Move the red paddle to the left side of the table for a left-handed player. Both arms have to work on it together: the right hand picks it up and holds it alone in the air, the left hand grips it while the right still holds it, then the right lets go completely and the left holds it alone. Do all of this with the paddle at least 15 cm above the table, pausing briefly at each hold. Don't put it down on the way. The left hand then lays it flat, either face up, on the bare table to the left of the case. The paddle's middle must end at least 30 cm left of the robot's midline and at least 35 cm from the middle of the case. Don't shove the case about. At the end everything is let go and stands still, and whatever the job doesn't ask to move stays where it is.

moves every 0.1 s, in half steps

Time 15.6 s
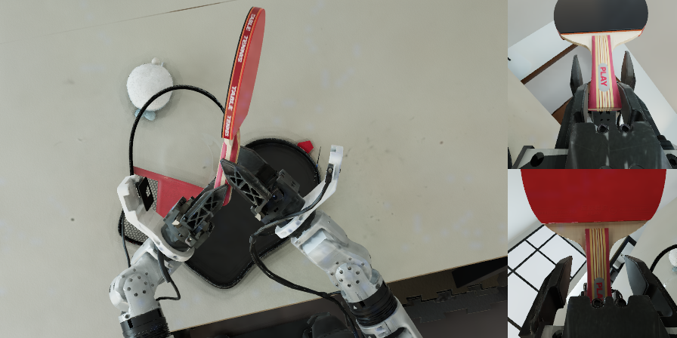C569 R487674321428467560517576562062e547708262 L488680313564443551485425435034e466707249

R551516477
R567516477
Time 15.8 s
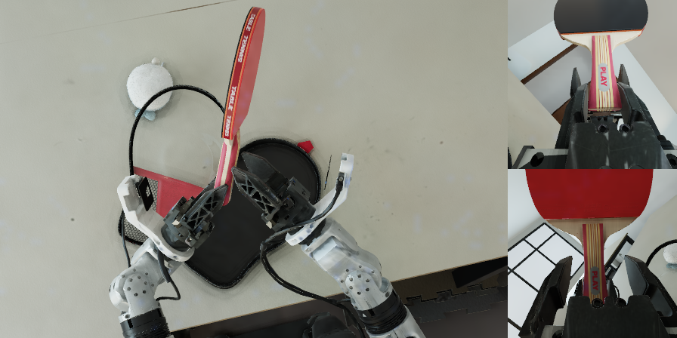C569 R493677319428467561518576562062e551709258 L488680313564443551485425435034e466707249

R575516481
R577514490
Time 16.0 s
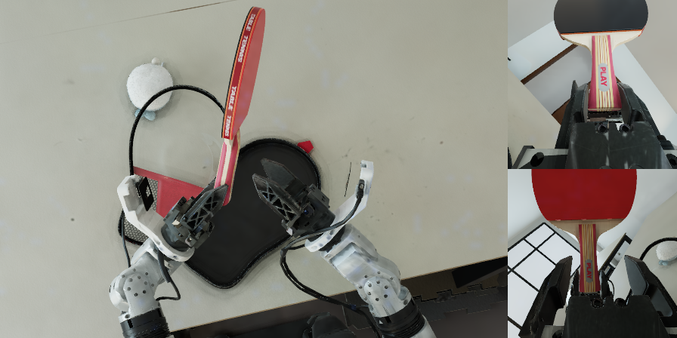C569 R499679317428467561518576562062e556710255 L488680313564443551485425435034e466707249

R579512498
R583514506
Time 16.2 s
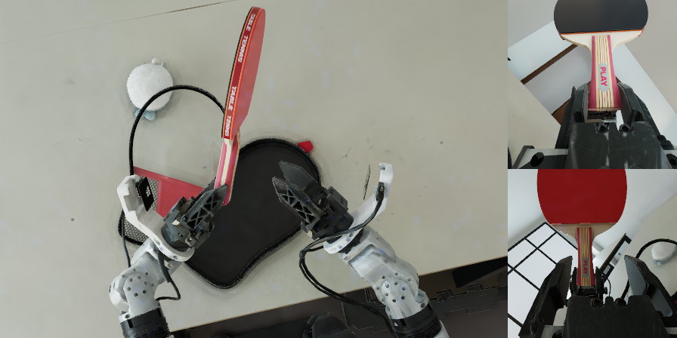C569 R506680317427467560517576563062e561709253 L488680313564443551485425435034e466707249

R572514507
R562512509
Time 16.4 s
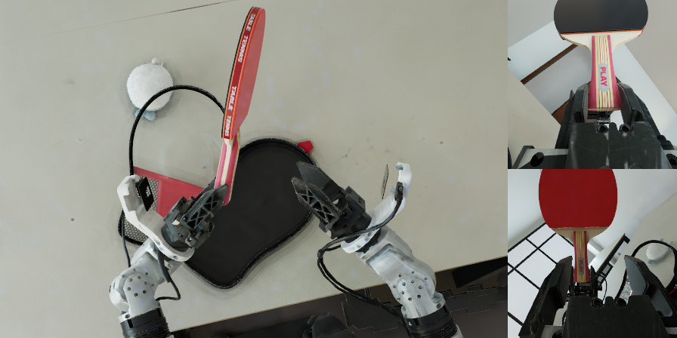C569 R511682317427467560517576563062e564708251 L488680313564443551485425435034e466707249

R538506505
R522502503
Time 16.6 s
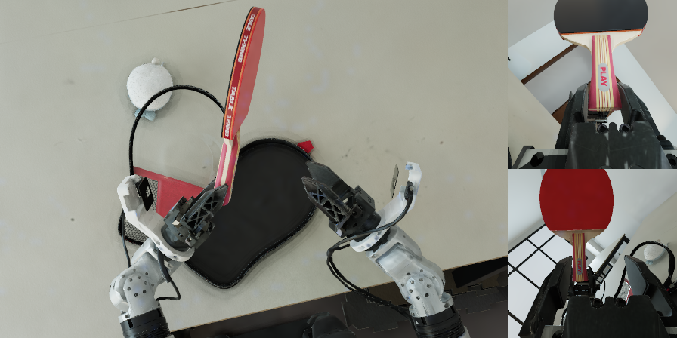C569 R514682318427466560516576563062e565707251 L488680313564443551485425435034e466707249

R510500502 L487506501498498501490
R508502502 L477510501495494503490
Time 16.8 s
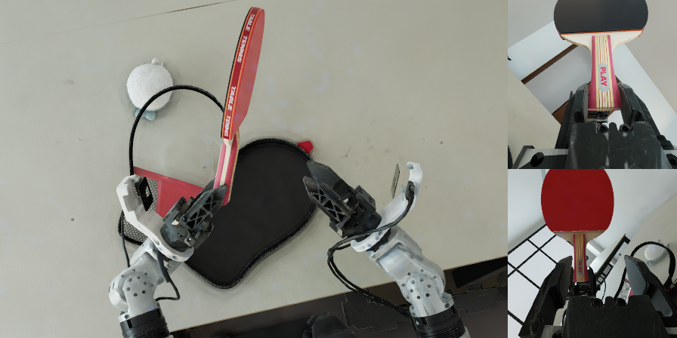C569 R514682318428466560516576563062e565707251 L488681313564443552485425436034e465707248

R508502502 L449518500489486503490
R508502502 L428522501485478504490
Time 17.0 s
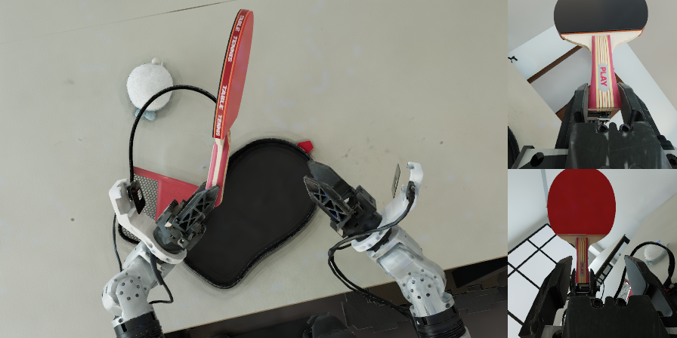C569 R514682318428466560516576563062e566707251 L484683313563446557489422438034e464707247

R506502501 L436516499489480503490
R504502501 L437516497489480503490
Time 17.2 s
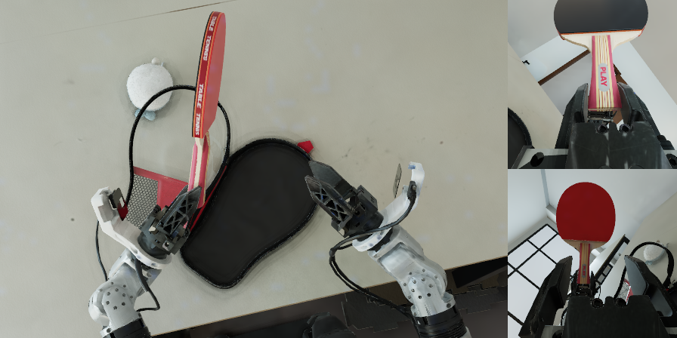C569 R515682318428466560516576563062e566707251 L478685314560449562493420441034e462707245

L431520496487476503490
L420524497485474504490
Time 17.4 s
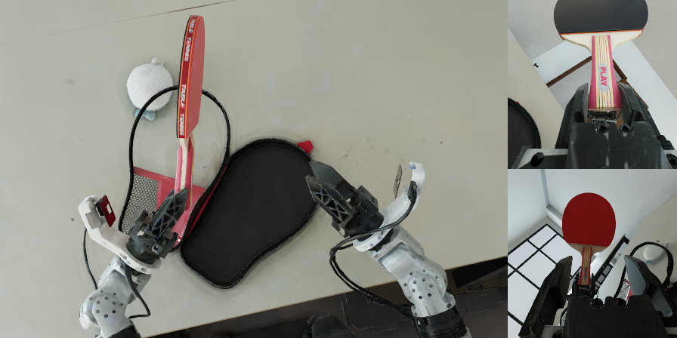C569 R515682318428466560516576563062e566707251 L472687313556453569499417445034e461708243

L419522495485472503490
L415524494484470500490
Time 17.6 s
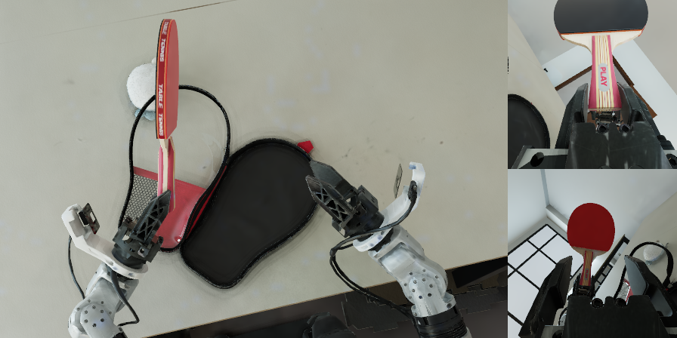C569 R515682318428466560516576562062e566707251 L466689313551457575503414449034e459708242

L425522494486472499490
L424520492485472501490
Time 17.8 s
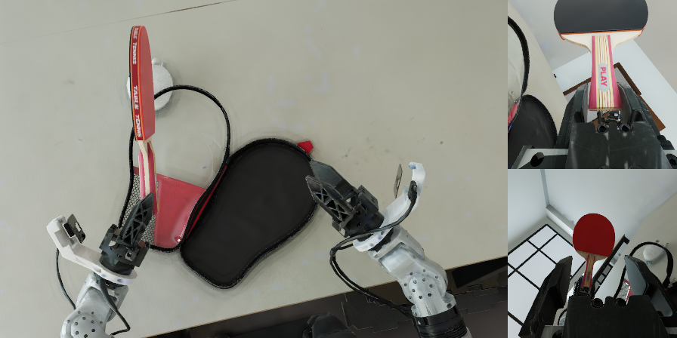C569 R515682318428466560516576562062e566707251 L460691313544461581507412453034e458708240

L420520489485470501490
L427520488485472501490
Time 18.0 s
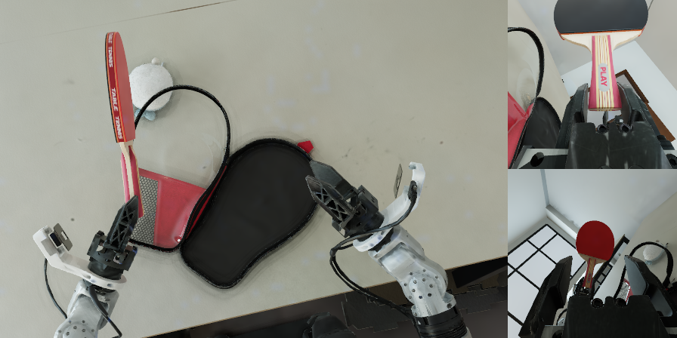C569 R515682318428466560516576562062e566707251 L454694313538465586510409459034e458709238

L427518488486470499490
L419520486484468500490
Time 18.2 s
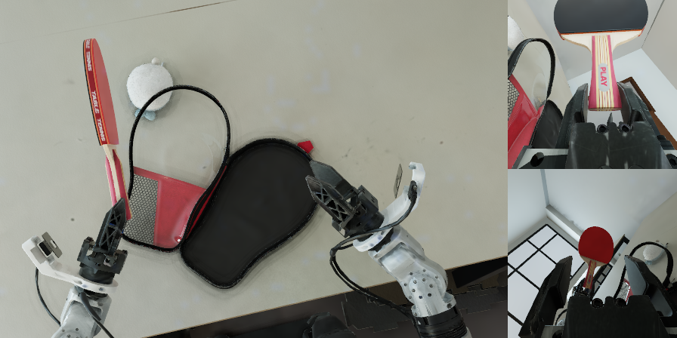C569 R515682318428466560516576562062e566707251 L449696312531469590513408464034e458709237

L427518486487470501490
L426520484485470501490
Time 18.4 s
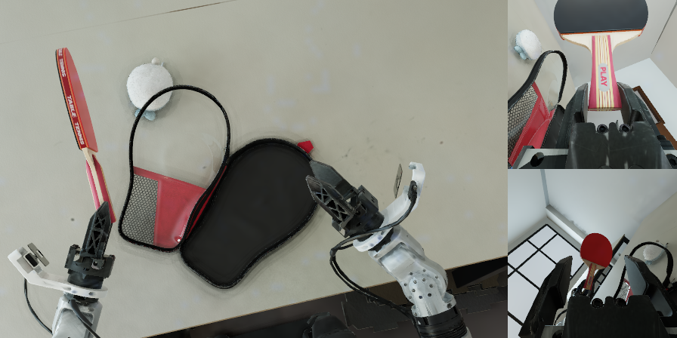C569 R515682318428466560516576562062e566707251 L443698311523473594516406470034e457709236

L422522483484468500490
L430518483486472499490
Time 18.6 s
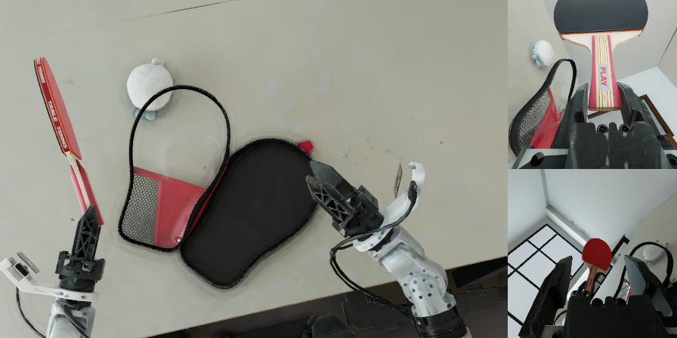C569 R515682318428466560516576562062e566707251 L438699311517477596517405474034e457709235

L427518480484470500490
L421520479482468500490
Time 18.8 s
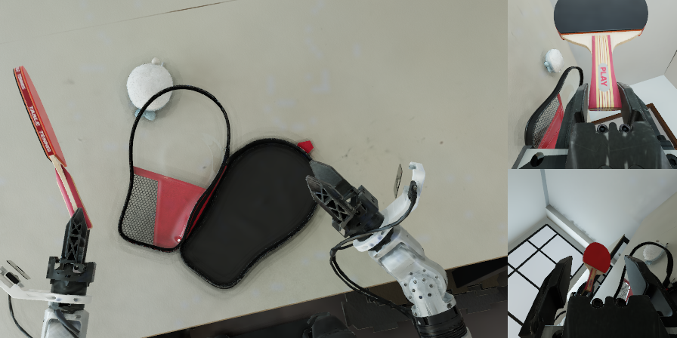C569 R515682318428466560516576562062e566707251 L432702310507483598518403482034e457709234

L431516479484470500490
L428516476484470498490
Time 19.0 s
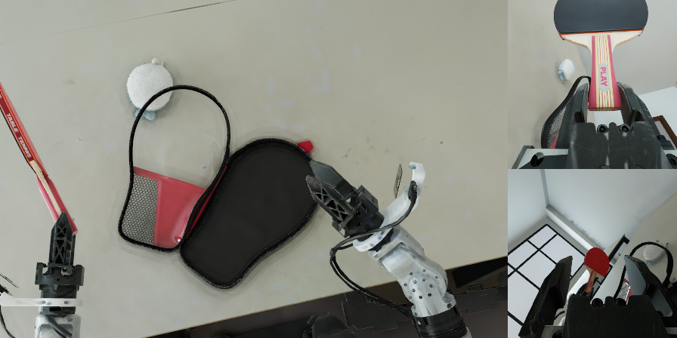C569 R515682318428466560516576562062e566707251 L426704308498488599519402489034e457709234

L422518473480468497490
L434516476484472498490
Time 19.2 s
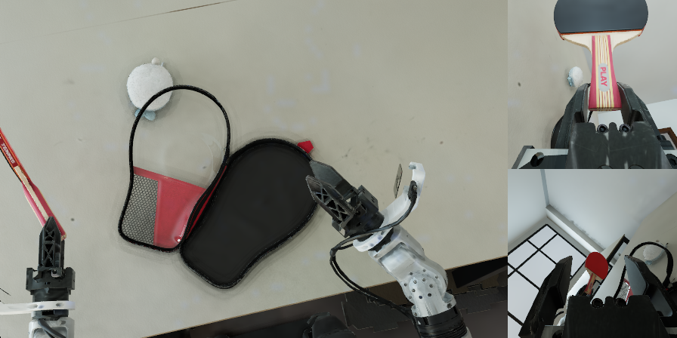C569 R515682318428466560516576562062e566707251 L420706307490494599518402496034e457709234

L430516473482470498490
L427516472480468497490
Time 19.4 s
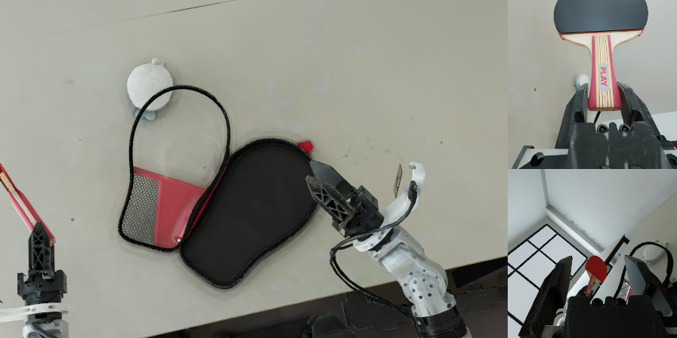C569 R515682318428466560516576562062e566707251 L416708305482500598516401503034e457709234

L438512475484474498490
L442514476483476502490
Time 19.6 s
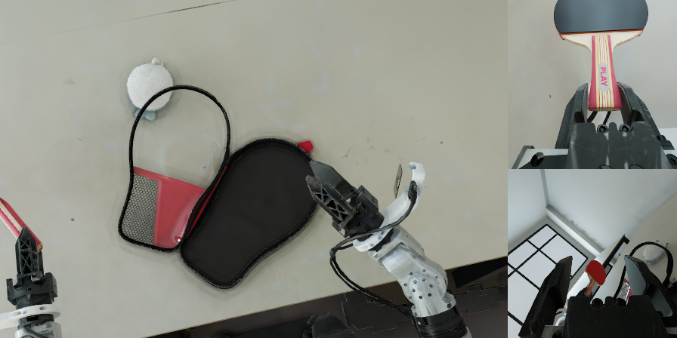C569 R515682318428466560516576562062e566707251 L411710303475505597514401509034e457709234

L444518476481476504490
L449532479473478510490
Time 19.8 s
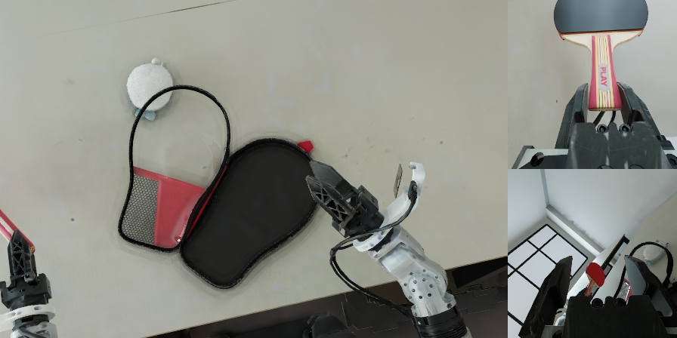C569 R515682318428466560516576562062e566707251 L407711302469510595514402515034e456709234

L461544484467484517490
L483542494463496526490
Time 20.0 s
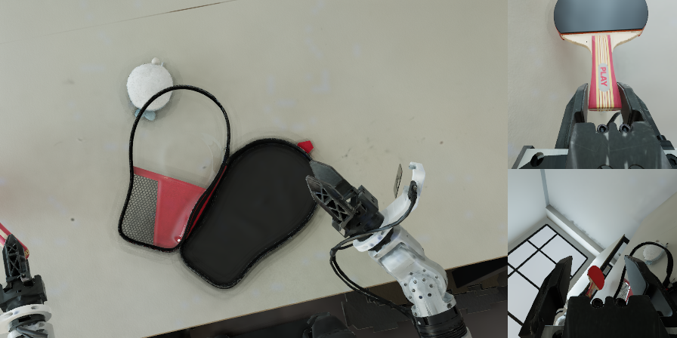C569 R515682318428466560516576562062e566707251 L404715302465517592517404524034e456709234

L496538499461502532490
L501528502461506534490
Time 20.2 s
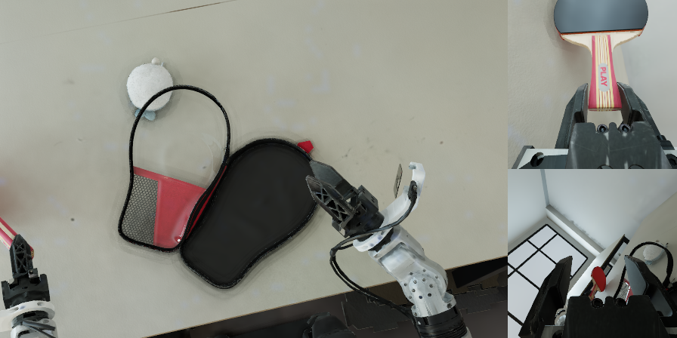C569 R515682318428466560516576562062e566707251 L405718302465524591524409533034e456709234

L500518502462506536490
L500520500460506536490
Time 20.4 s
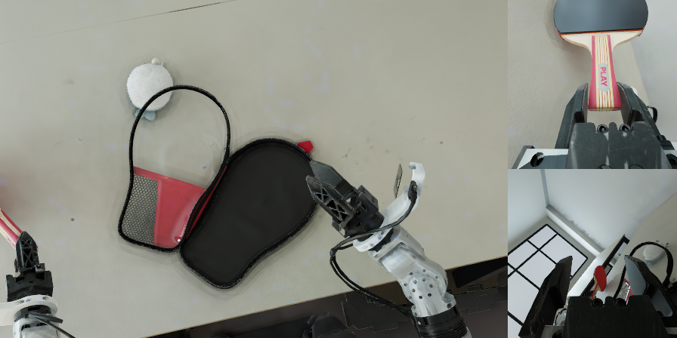C569 R515682318428466560516576562062e566707251 L406720304466529589534415541034e455708233

L500522498462506536490
L501524494462506536490
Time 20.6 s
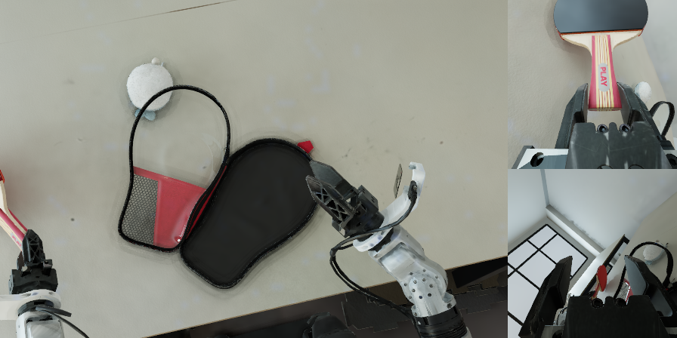C569 R515682318428466560516576562062e566707251 L408721304465534587543423547034e455708233

L499526494462506536490
L500526492462506538490
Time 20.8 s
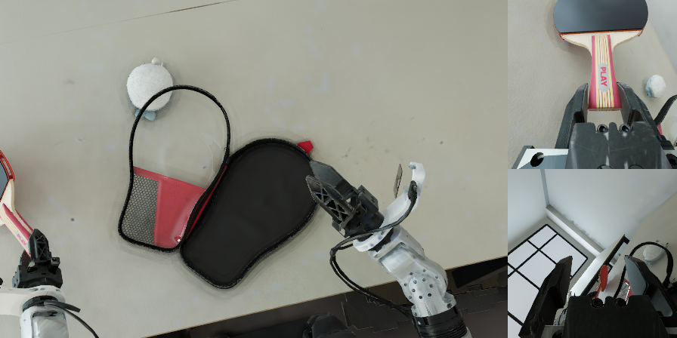C569 R515682318428466560516576562062e566707251 L409723305464539585551432552034e454708233

L498528491462506538490
L497530489462506538490
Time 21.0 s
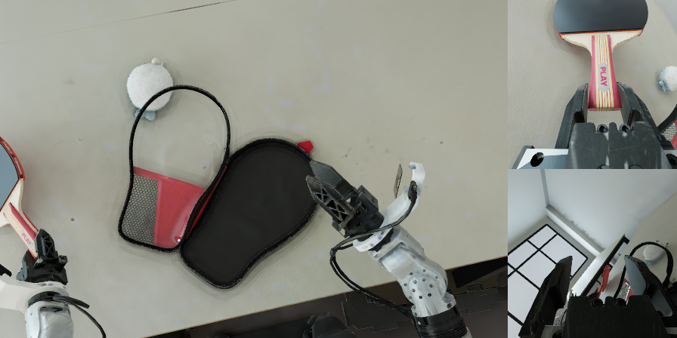C569 R515682318428466560516576562062e566707251 L410725305463543582559443557034e454708233

L495530488462506538490
L493532486464506539490
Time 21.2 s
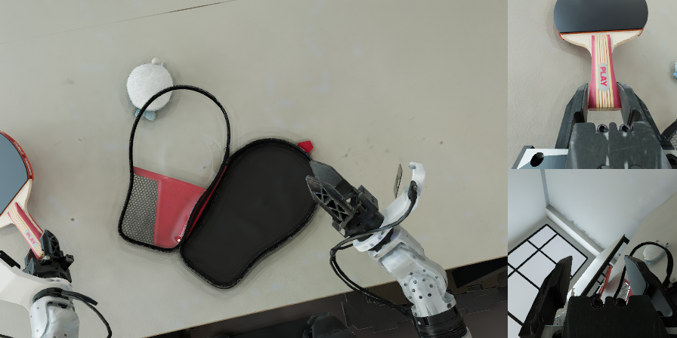C569 R515682318428466560516576562062e566707251 L410727305461547579566454560034e453708232

L492532484466506537490
L490524483475502527490
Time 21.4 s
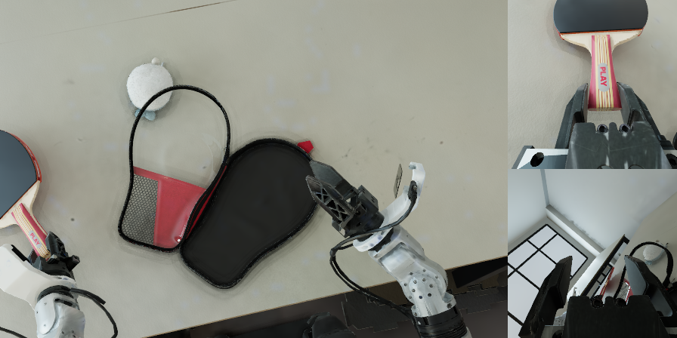C569 R515682318428466560516576562062e566707251 L411729305459549577571465561034e453707232

L490520483477500525490
L488520481477500525490
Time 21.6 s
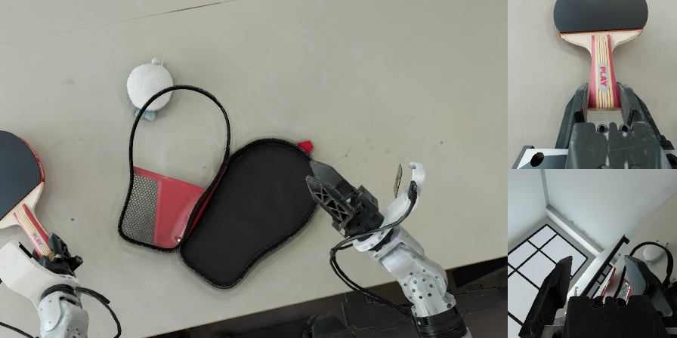C569 R515682318428466560516576562062e566707251 L411731305457550575574472561034e453707232

L488522481477502527490
L486522480476502529490
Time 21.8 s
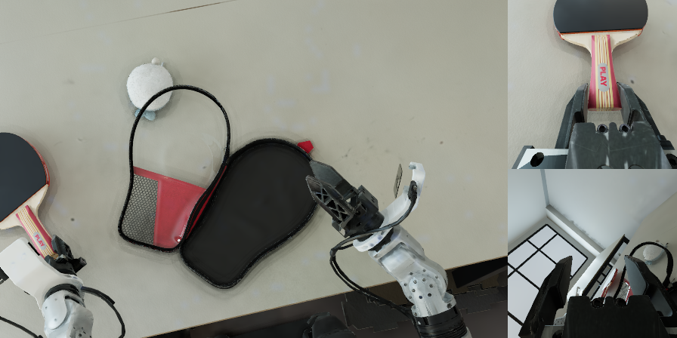C569 R515682318428466560516576562062e566707251 L411732304455551573577480561034e453707231

L484520480474502529490
L484516480479502526490
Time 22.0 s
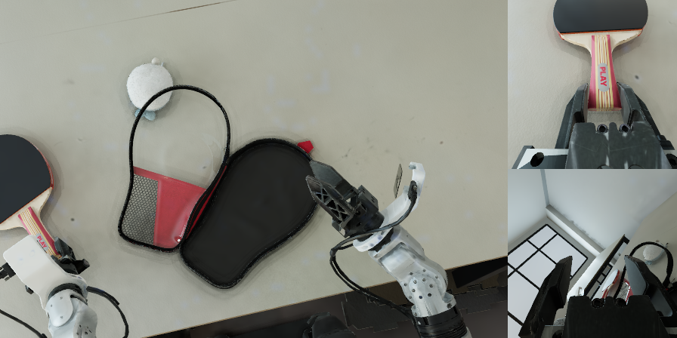C569 R515682318428466560516576562062e566707251 L411734304453552571579489560034e453707231

L484512482483500520490
L483508484488498514490
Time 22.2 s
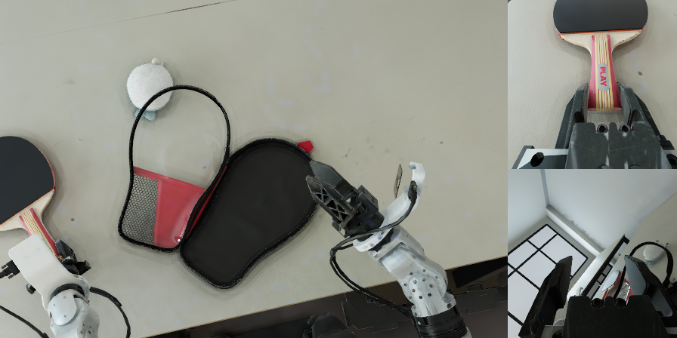C569 R515682318428466560516576562062e566707251 L411734304451552570580494560034e452707231

L483506484492496508490
L485504484495496505490
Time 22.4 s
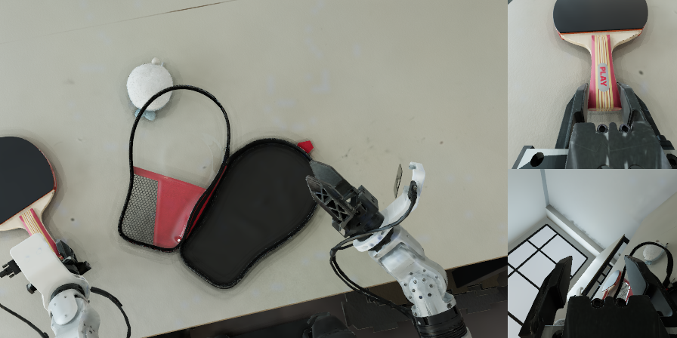C569 R515682318428466560516576562062e566707251 L411734304451552570580495560034e452707231

L485502484495496505490
L485502486495496505490
L485502486497496505490
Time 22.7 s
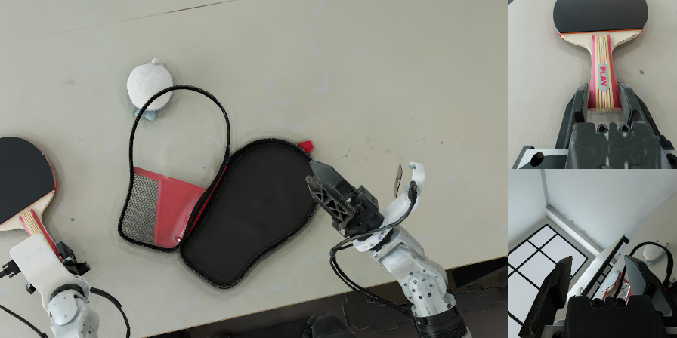C569 R515682318428466560516576562062e566707251 L411734303451552570581496559034e452707231

L488502489497496503490
L488502489497496503490
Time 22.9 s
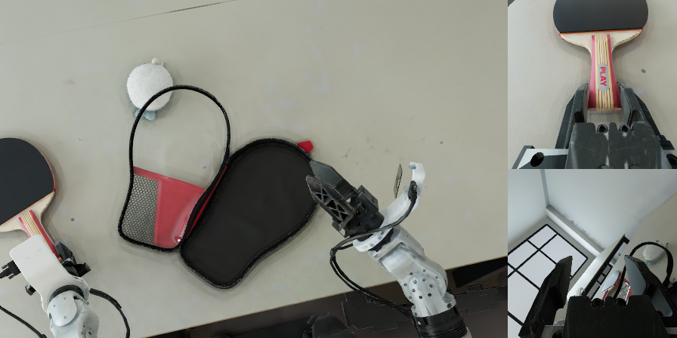C569 R515682318428466560516576562062e566707251 L410735303451553569580497559034e452707230

L490502491
L493500496
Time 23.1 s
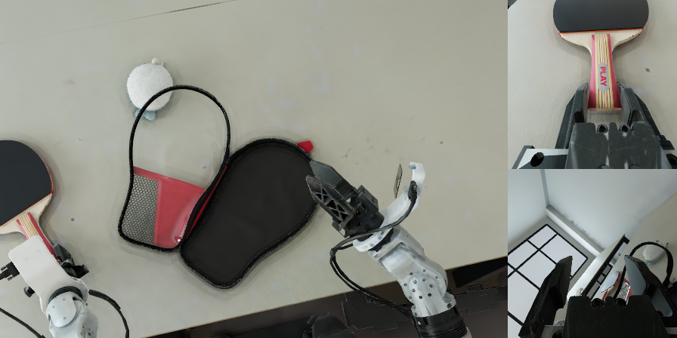C569 R515682318428466560516576562062e566707251 L410735302450553568580498560034e452707230

hold
hold
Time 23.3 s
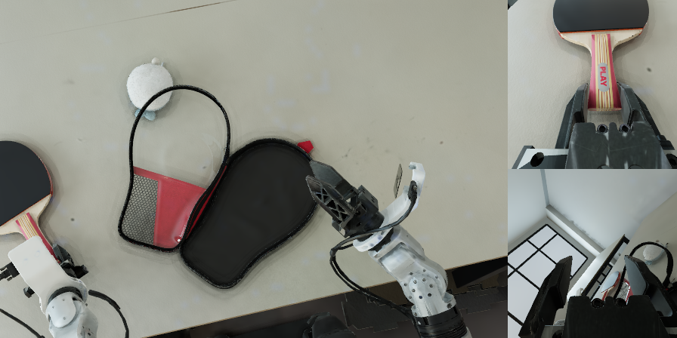C569 R515682318428466560516576562062e566707251 L409735302449553568580498560034e452707230

hold
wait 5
L501498502502500500528
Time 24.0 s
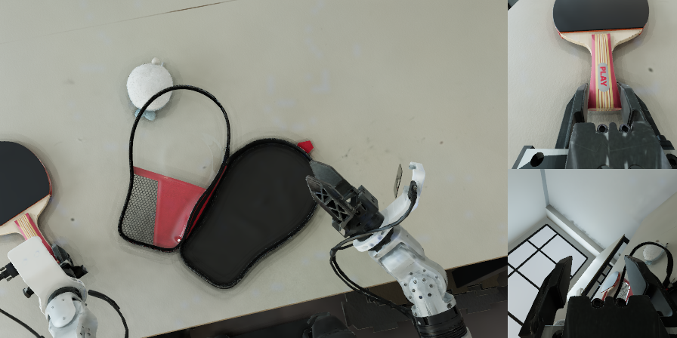C569 R515682318428466560516576562062e566707251 L409735302449553568579499561036e452707230

L502498500502500500528
L502498500502500499524
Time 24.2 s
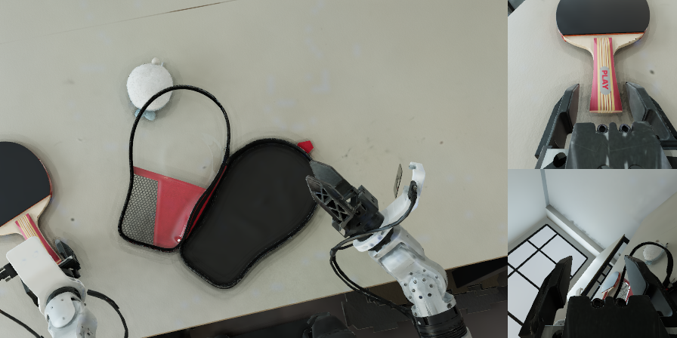C569 R515682318428466560516576562062e566707251 L408735302448552568579499561058e452707230

L506502501500502498506
L506504501
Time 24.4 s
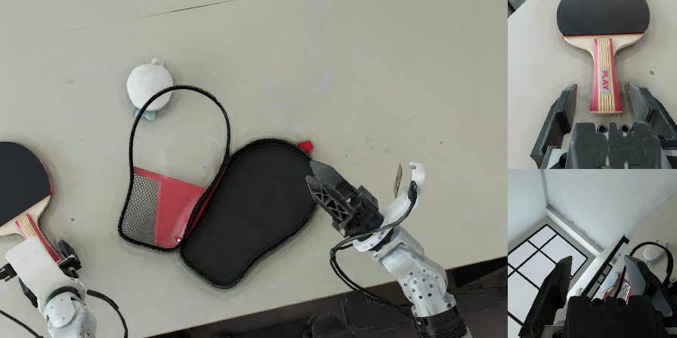C569 R515682318428466560516576562062e566707251 L408734302448552568579499561061e452707230

L506504501
L504504501
L507488498499500498505
L507472496499500498505
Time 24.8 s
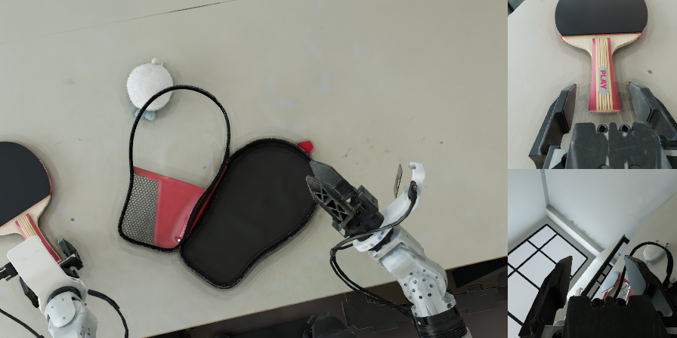C569 R515682318428466560516576562062e566707251 L409734302449552568579499561063e452707230

L509432488500500500514
L511402482500500500512
